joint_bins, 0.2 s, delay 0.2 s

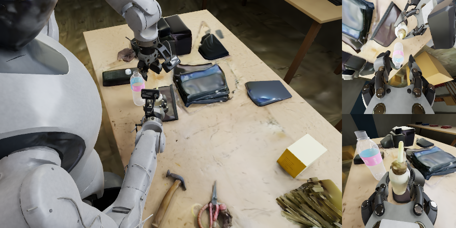R joints -66 -83 29 -82 -74 -8 2, 345 233 120, 40 91 -11, 92 -40 0, 51. L joints -71 -59 78 -121 -24 -17 -42, 328 263 237, 1 0 -100, -84 -54 -1, 44. Camera 173 -413 831, 22 59 -78, 94 -34 0

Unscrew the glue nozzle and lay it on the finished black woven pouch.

128 127 127 130 128 127 127 72 132 126 126 129 127 130 129 94
